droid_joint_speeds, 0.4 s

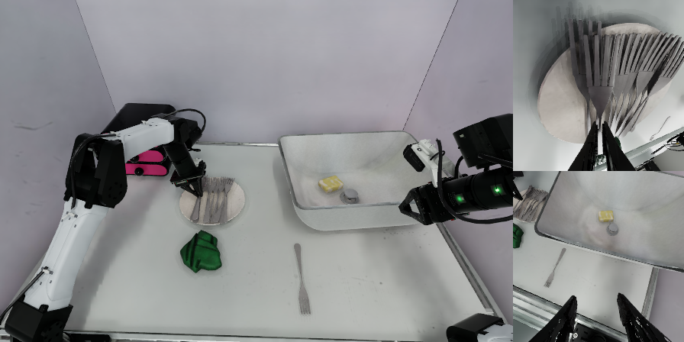R joints 22 55 68 -68 0 0, 218 -316 261, 52 21 -82, 38 -93 0, 50. L joints -19 146 129 -74 18 -20, 440 190 43, -11 -30 -95, 3 -96 29, 5. Camera -166 4 677, 75 1 -66, 3 -100 2

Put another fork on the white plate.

[0.00, 0.00, 0.00, 0.00, 0.00, 0.00, 0.45, 0.00, -0.03, -0.05, 0.03, 0.00, -0.01, 1.00]
